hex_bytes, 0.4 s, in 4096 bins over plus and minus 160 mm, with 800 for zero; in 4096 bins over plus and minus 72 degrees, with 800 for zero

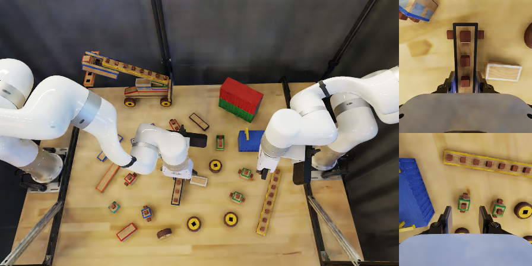R 195 832 285, 0 100 0, -22 0 -98, 40. L -91 939 280, -2 100 0, 99 2 -14, 31. Camera 988, -2 90 44, 100 2 0

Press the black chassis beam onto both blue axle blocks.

8008008008008008008C26B77CA61E7FD7FA9C7C6C
